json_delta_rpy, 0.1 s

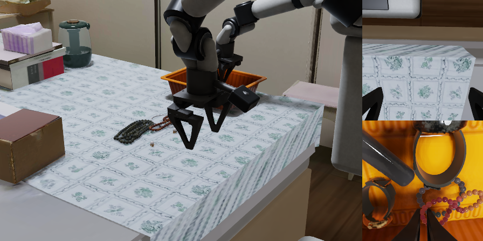R 549 -334 46, 8 -4 -100, 99 -7 9, 7. L 213 271 176, -2 -1 -100, -4 100 -1, 89. Camera -327 1080 616, 54 -74 -39, -81 -59 0

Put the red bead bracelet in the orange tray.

{"right": {"position": {"x": 0.0, "y": -0.1, "z": -2.5}, "grip": 0.01}}
